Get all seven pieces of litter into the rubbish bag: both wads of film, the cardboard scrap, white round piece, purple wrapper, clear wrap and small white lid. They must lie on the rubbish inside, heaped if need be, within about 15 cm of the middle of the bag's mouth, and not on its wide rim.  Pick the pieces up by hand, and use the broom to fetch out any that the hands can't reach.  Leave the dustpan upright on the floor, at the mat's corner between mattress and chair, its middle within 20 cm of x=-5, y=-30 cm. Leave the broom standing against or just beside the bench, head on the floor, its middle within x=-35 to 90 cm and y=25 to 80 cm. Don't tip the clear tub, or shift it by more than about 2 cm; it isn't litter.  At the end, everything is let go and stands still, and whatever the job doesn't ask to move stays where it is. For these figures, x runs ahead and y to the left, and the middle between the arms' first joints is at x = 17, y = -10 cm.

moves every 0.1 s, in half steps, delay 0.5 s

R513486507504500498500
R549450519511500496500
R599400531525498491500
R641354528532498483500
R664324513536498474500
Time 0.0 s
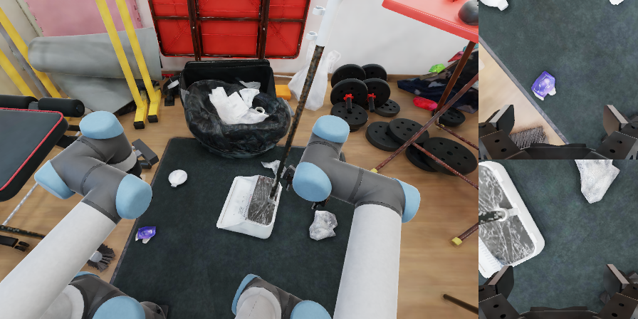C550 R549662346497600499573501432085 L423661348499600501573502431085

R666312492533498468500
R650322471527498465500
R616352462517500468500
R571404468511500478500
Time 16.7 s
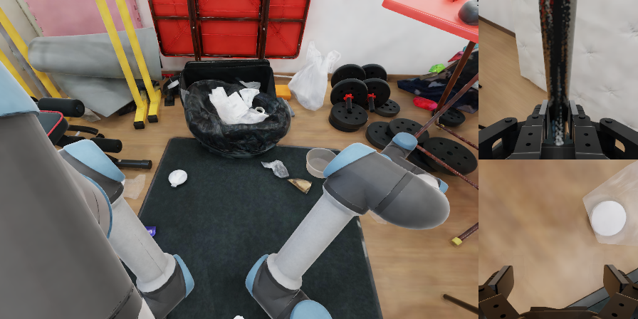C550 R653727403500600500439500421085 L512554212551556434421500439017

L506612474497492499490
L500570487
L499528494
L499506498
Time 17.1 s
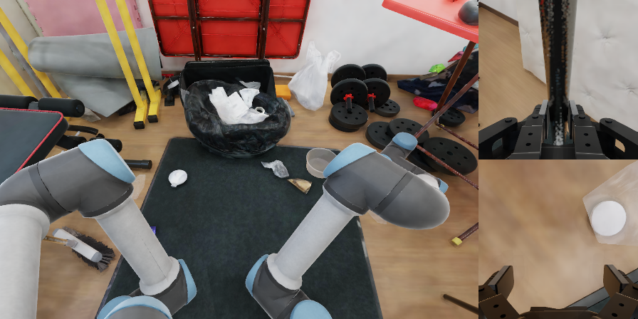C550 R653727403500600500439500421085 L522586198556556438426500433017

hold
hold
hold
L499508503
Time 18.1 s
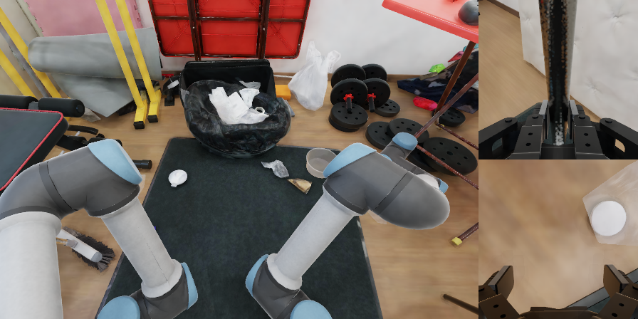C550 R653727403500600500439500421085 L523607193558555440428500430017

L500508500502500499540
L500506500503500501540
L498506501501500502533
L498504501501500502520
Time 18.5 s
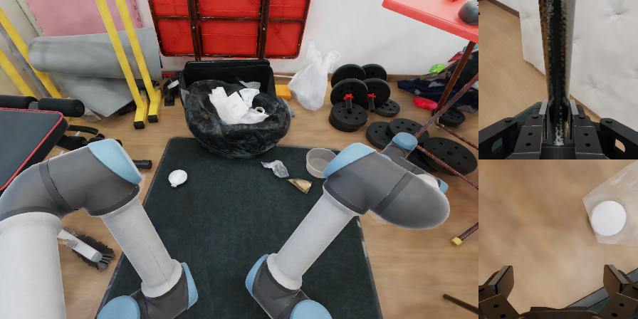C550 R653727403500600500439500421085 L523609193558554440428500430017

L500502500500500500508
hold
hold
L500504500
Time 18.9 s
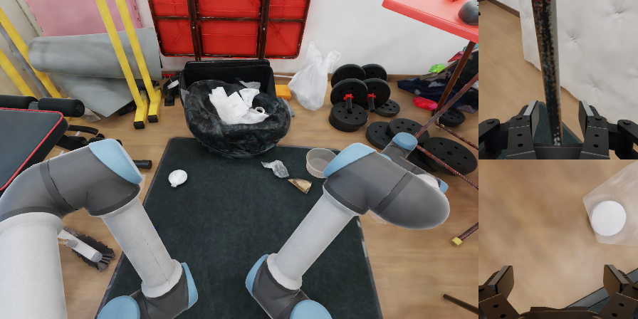C550 R653727403500600500439500421085 L523610193559555440428500430045

L500504500
hold
hold
hold
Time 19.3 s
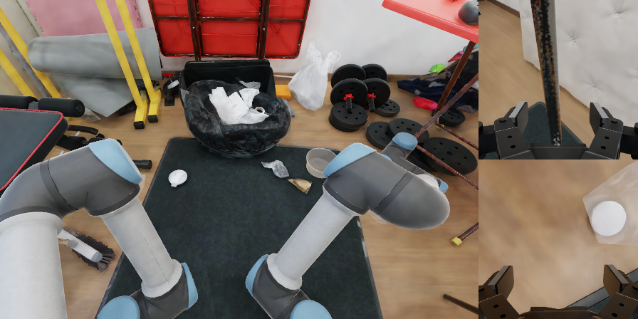C550 R653727403500600500439500421085 L523610193559554440429500430060

L479478520500500500520
L458456544500500500520
L448432563500500500524
L456426565500502500512
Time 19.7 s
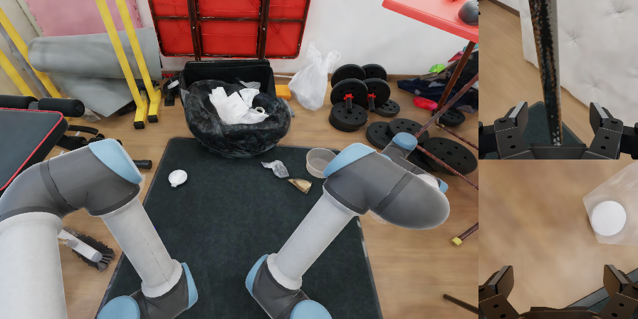C550 R653727403500600500439500421085 L523610193559554440429500430060

L481416574500504500505
L504410582499506498500
L518406588499506498500
L520408587497506499500
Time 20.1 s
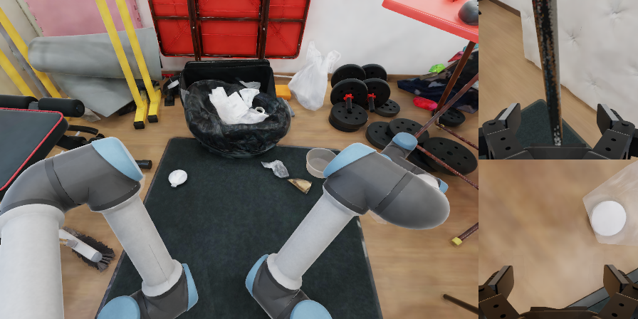C550 R653727403500600500439500421085 L518605198558555440428500430076

L520408587498506501500
L522410586500506500500
L521410584500508500500
L522410586500508500500
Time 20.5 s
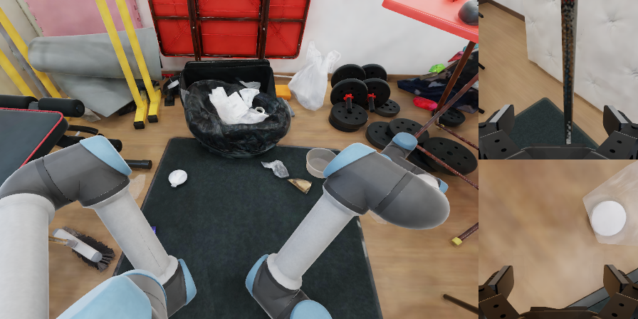C550 R653727403500600500439500421085 L515591212557555439427500432085

L513440554
L506474524
hold
hold
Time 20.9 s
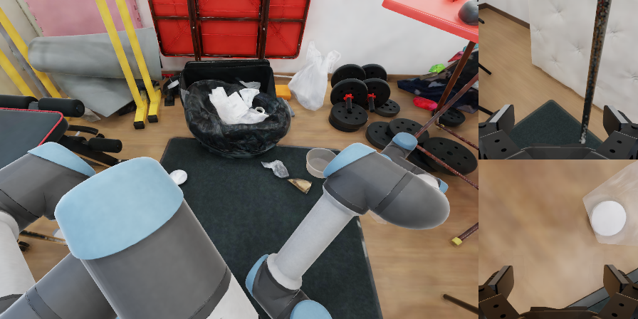C550 R653727403500600500439500421085 L519575227554555436424500435085

hold
hold
hold
hold
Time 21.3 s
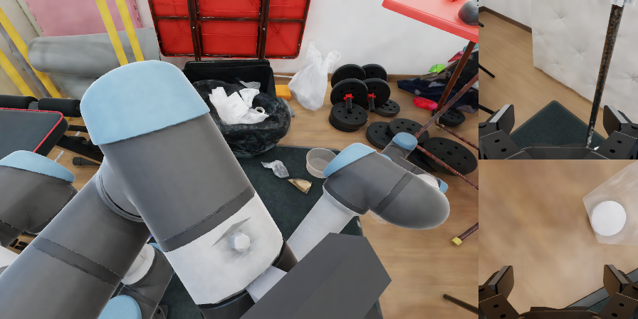C550 R653727403500600500439500421085 L521566236552555435422500438085

hold
L503502505502498499500
L517518523504494500500
L536542549507488501500
L554570578513480502500
L564596609518474504500
L566620639522470506500
L561640672524468510500
L545658701525464512500
L520674726526462515500
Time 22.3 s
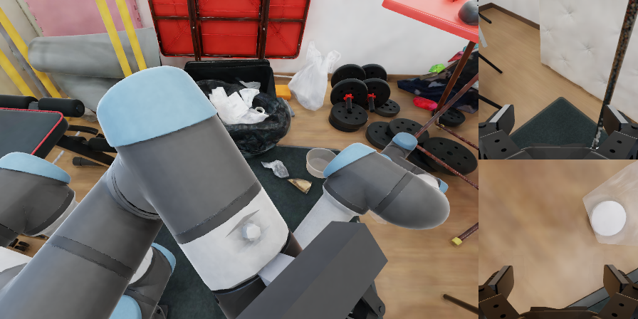C550 R653727403500600500439500421085 L525570242555557439425502434085

L488690746528460519500
L482624660518474516500
L455630665517474518500
L420654687517470523500
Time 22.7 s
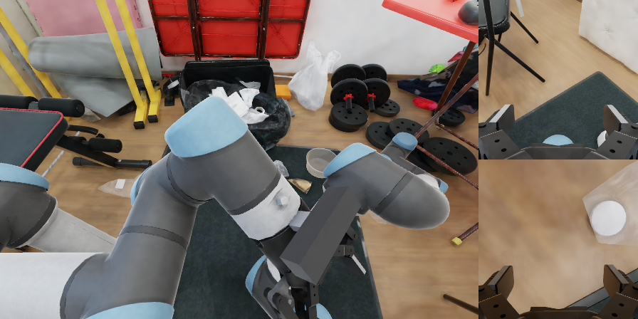C550 R653727403500600500439500421085 L537592268562567459439509421085

L425636664515474519500
L399634653511474521500
L358656661510472527500
L371636640509476525500
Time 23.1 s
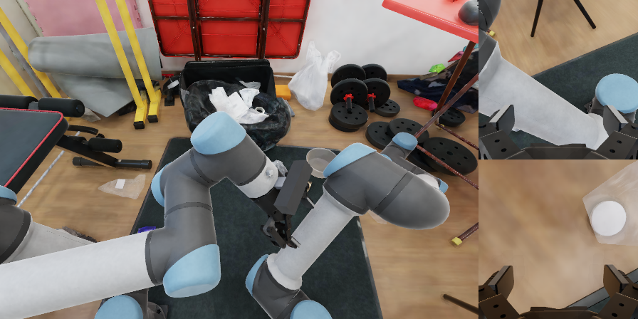C550 R653727403500600500439500421085 L536620305561577483456516412085

L353630614506478524500
L314646606505474527500
L335628590503478523500
L328618561499480523500
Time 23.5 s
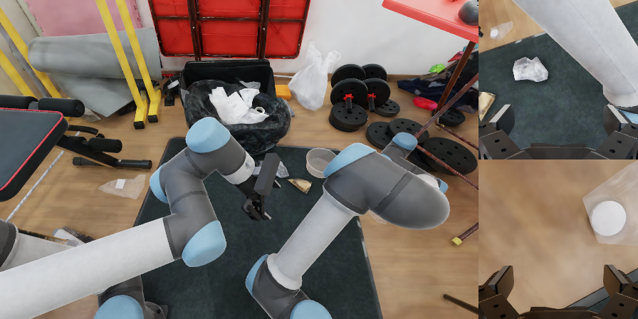C550 R653727403500600500439500421085 L520645336552585499469518407085

L302630542495478525500
L325614534496480522500
L334602508495482521500
L318606487491482521500
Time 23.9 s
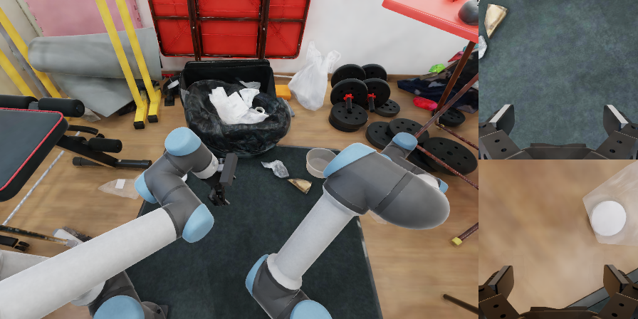C550 R653727403500600500439500421085 L489672359537592511482519403085

L262636463487476526500
L291616443485480522500
L322598428485482519500
L355580426487486514500
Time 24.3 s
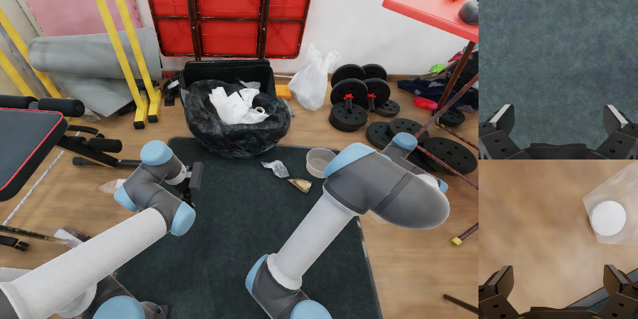C550 R653727403500600500439500421085 L458692367522597513492515401085

L388564429488488511500
L421546443490492507500
L454528461494494506500
L479514482
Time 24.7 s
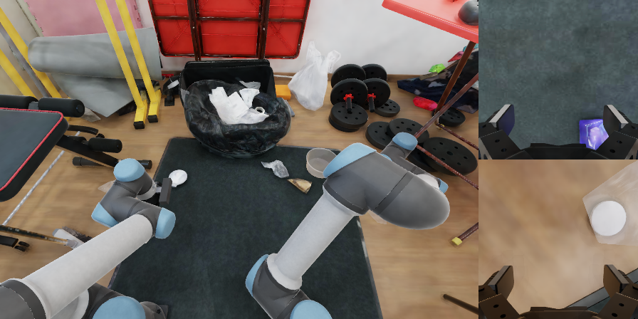C550 R653727403500600500439500421085 L421713360507599507503507400085

L494506494
L498502496
hold
hold
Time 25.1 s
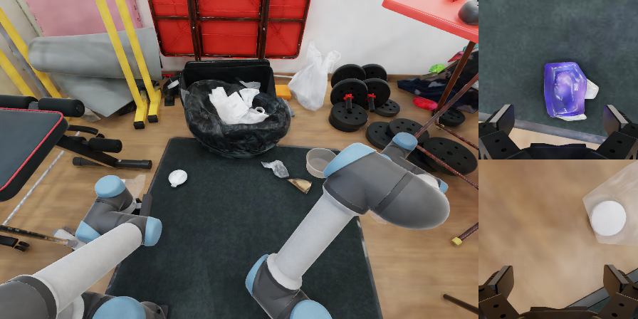C550 R653727403500600500439500421085 L402724348501600501510501401085

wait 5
L501516502
L501546502
L502572499
L501566497
L501536497
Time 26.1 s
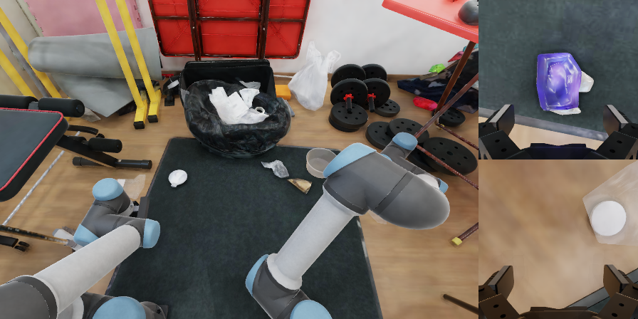C550 R653727403500600500439500421085 L400725347500600500511500401085

L500510500
hold
hold
hold
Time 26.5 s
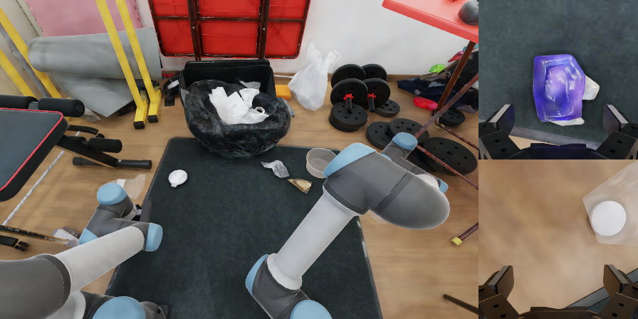C550 R653727403500600500439500421085 L400733347500600500511500401085

L501502502500498500500
hold
L501504502
L501504502
L501504502
L500504500
L500506500
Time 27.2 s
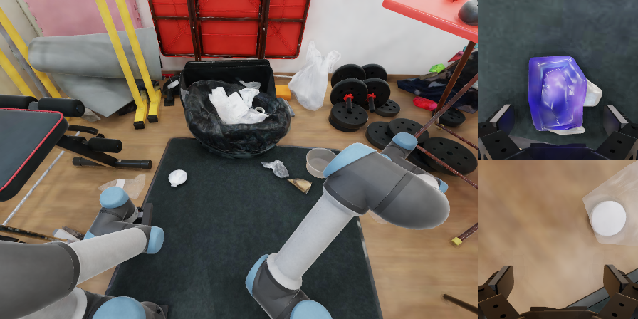C550 R653727403500600500439500421085 L400736347500600500511500401085

L500506500
L500506500
L500504500
L500504500
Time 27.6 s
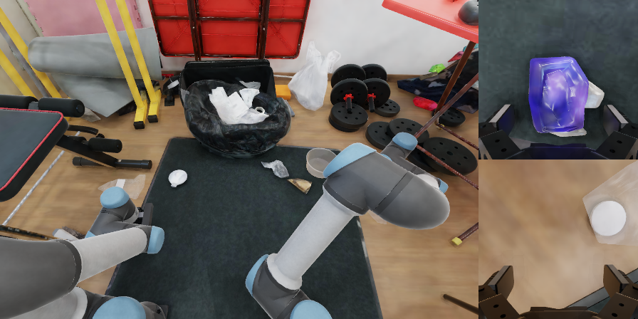C550 R653727403500600500439500421085 L400737347500600500512500401085

L500504500
L500506500
L499506498
L499506498
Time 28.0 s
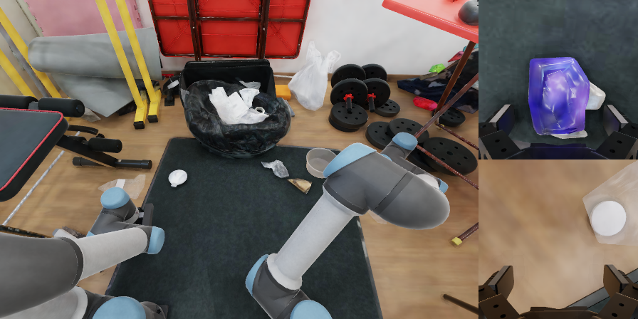C550 R653727403500600500439500421085 L400738347500600500512500401085

L500500500
hold
L500498500
hold
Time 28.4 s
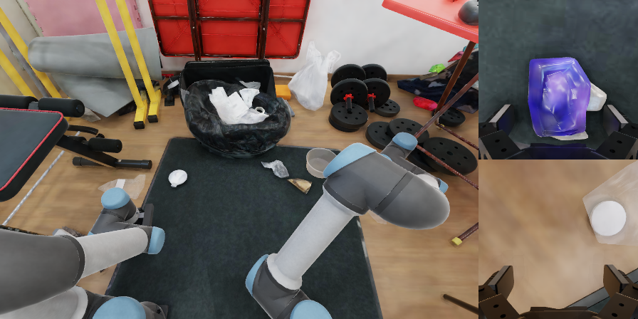C550 R653727403500600500439500421085 L400738347500600500512500401085

hold
L499484498
L500468496
L499472498
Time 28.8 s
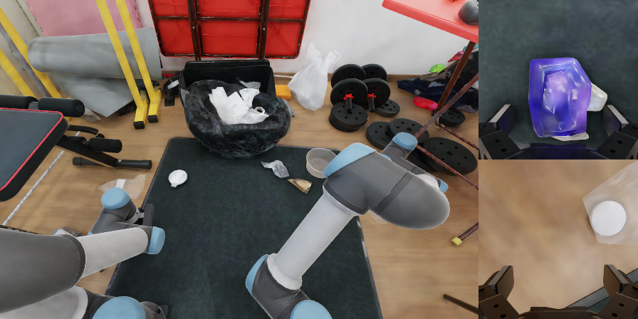C550 R653727403500600500439500421085 L400738347500600500512500401085

L500486500
L499498503500500500460
L501498502502500499460
L499500503502500499460
L501500502500500500464
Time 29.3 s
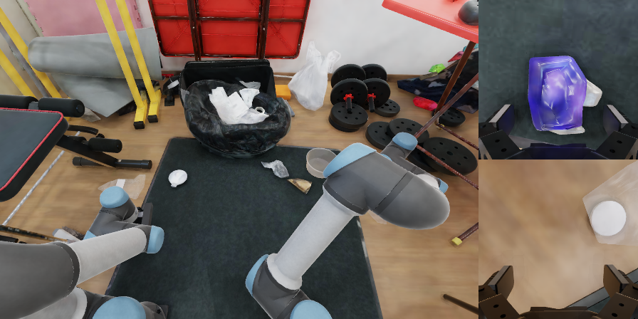C550 R653727403500600500439500421085 L400735346500600500512500401085

L499498503500500500479
L501498502500500500486
L501498502502500499486
L501500502500500500487
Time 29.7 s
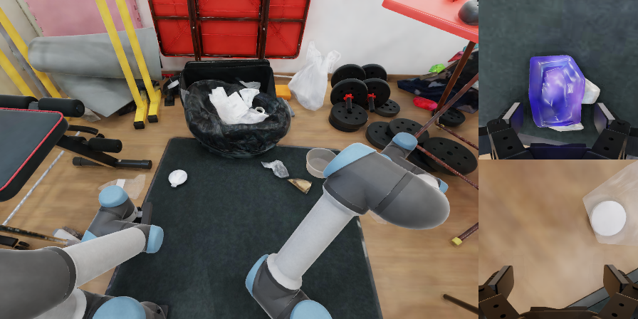C550 R653727403500600500439500421085 L400735346500600500512500401060

hold
hold
hold
hold
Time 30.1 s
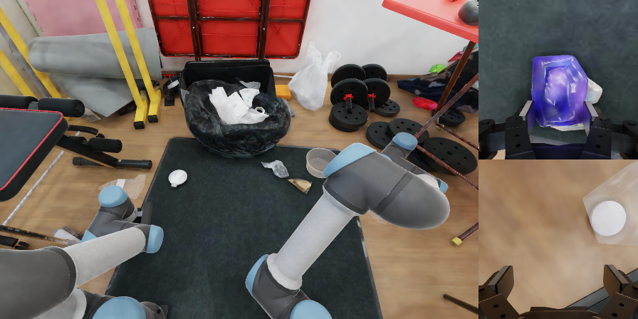C550 R653727403500600500439500421085 L400735346500600500512500401045

L501470502
L504440503
L525418521
L546418539
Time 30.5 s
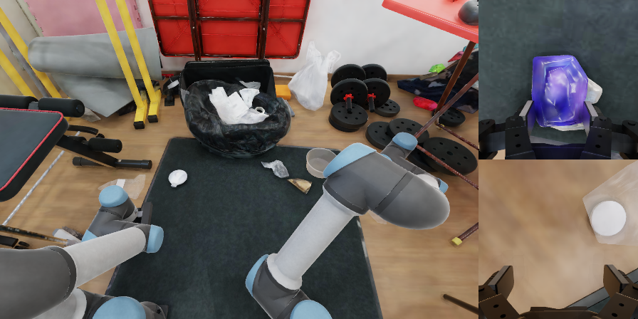C550 R653727403500600500439500421085 L400735346500600500512500401045

L564418554
L568420559
L571420559
L574422560
L573420558
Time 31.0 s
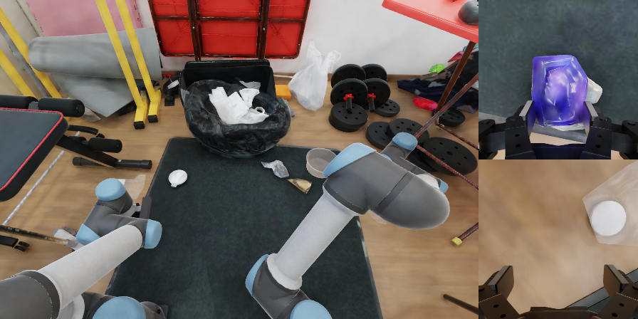C550 R653727403500600500439500421085 L402725348500600500512500401045

L574422560
L573422558
L573424558
L573424558
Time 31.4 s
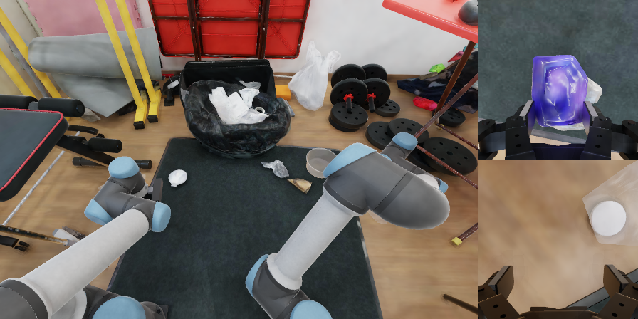C550 R653727403500600500439500421085 L415710359499600500512500401045

L571422559
L571422559
L573424558
L574424560
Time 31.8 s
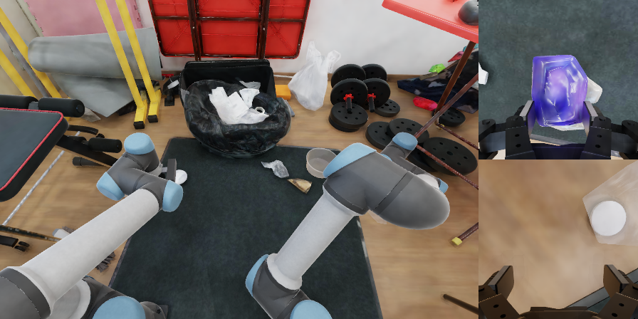C550 R653727403500600500439500421085 L428696370500600500512500401045

L573424558
L573424558
L573424558
L573424558
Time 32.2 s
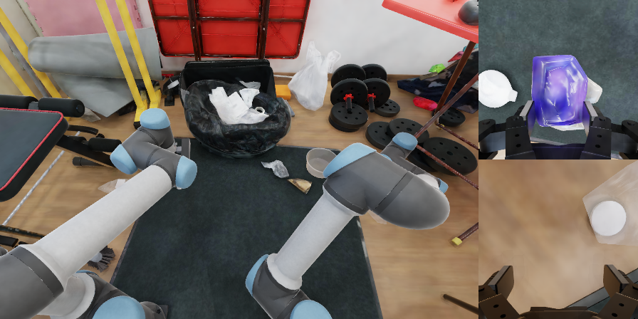C550 R653727403500600500439500421085 L441681380500600500512500401045

L573424558
L547454536
L520482516
hold
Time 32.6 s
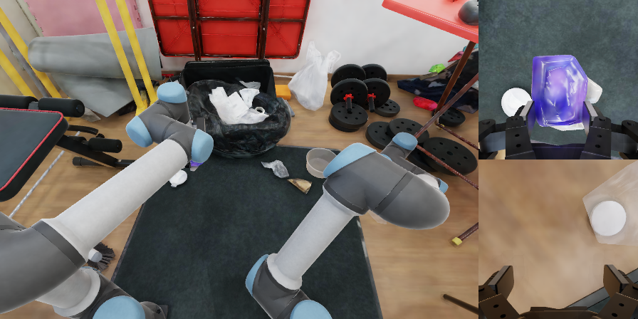C550 R653727403500600500439500421085 L454667391500600500512500401044

hold
hold
hold
L503500510
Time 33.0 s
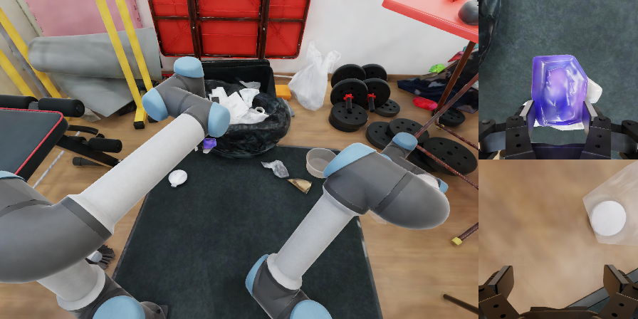C550 R653727403500600500439500421085 L465656400500600500512500401044

L514500538503500496490
L525500580506500494490
L536502621510500493490
L541508655511498492490
L542520682515498490490
L538534700517498489490
L529548709518498490490
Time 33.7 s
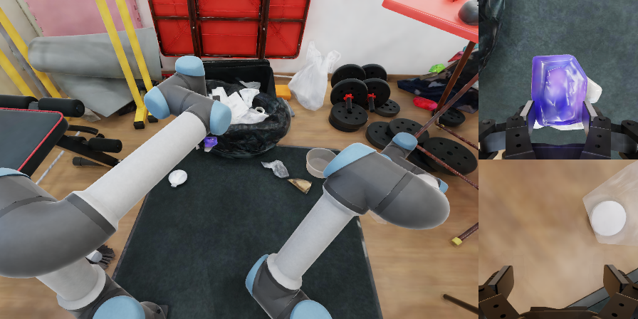C550 R653727403500600500439500421085 L467656404501600501512501401044

L520562708518498490490
L507576701519498492490
L496584685519500492490
L487586664519498492490
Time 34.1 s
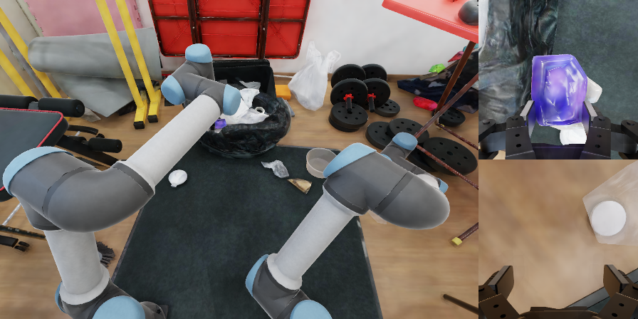C550 R653727403500600500439500421085 L474658433506599509513508401044

L480584639517498493490
L478574610513498495490
L479560579510500497490
L486538549
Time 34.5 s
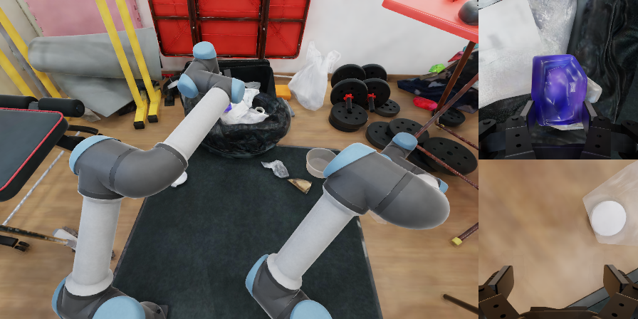C550 R653727403500600500439500421085 L478669470512597521515519403044

L492518523
L497506506
hold
hold
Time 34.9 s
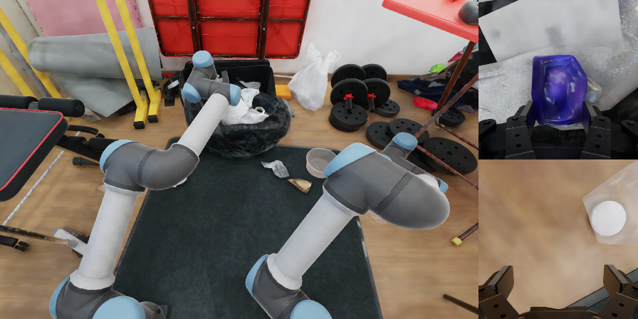C550 R653727403500600500439500421085 L475683495515594530517528405044

hold
hold
L498510501
L498522501
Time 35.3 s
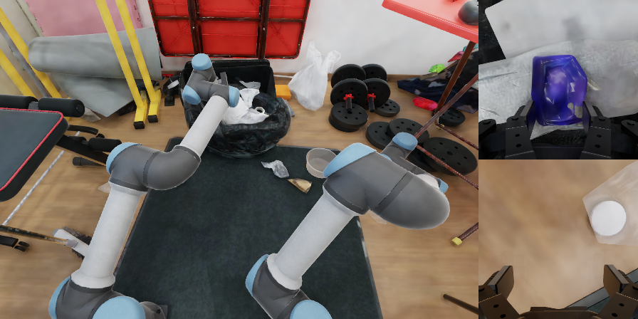C550 R653727403500600500439500421085 L473687499516594532517529406044

L498532501
L497532499
L497520499
L499506498
L500496500
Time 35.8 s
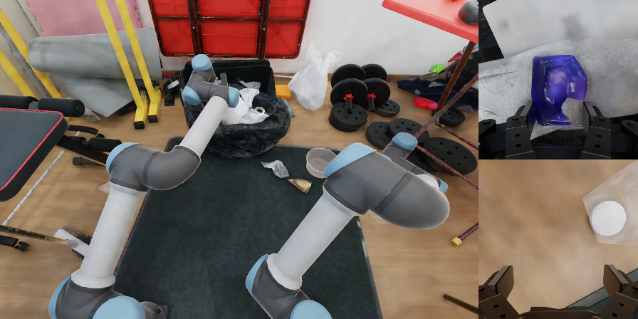C550 R653727403500600500439500421085 L473688499516594532517529406044

L500496500503500501540
L500496500503500501540
L500496500500500500540
L502494499500500500530
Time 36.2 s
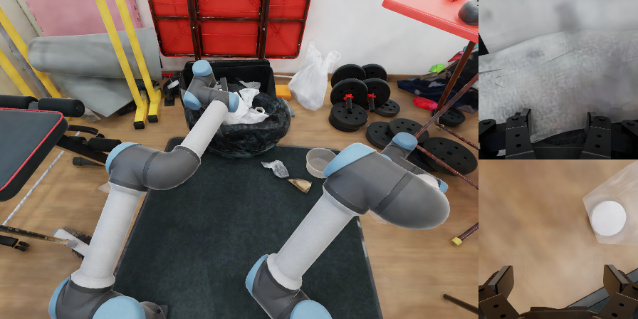C550 R653727403500600500439500421085 L473693499516594532517529406044

L502496499500500500517
L500498500500500500505
hold
hold
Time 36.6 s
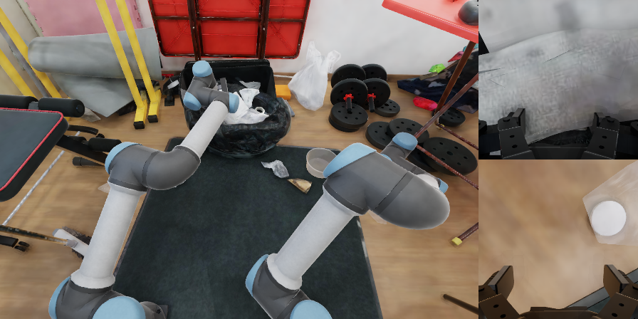C550 R653727403500600500439500421085 L473693499516593532517530406061

hold
hold
hold
hold
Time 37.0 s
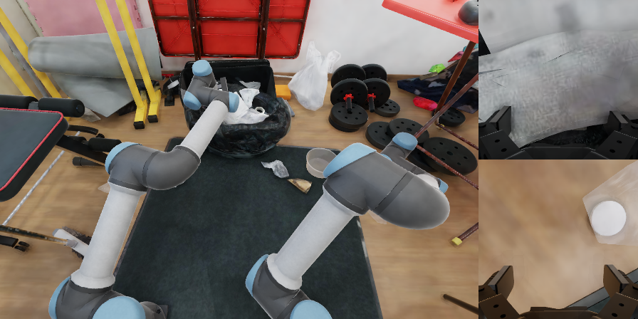C550 R653727403500600500439500421085 L473693499516593532517530406084

hold
L488480491
L476458481
L464436463
L462430450
L460424435
L461422428
L461422423
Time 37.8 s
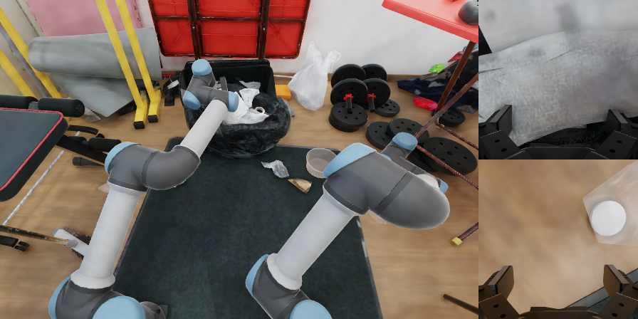C550 R653727403500600500439500421085 L472691498516593532517529406084

L461422423
L461422423
L461422423
L461422423
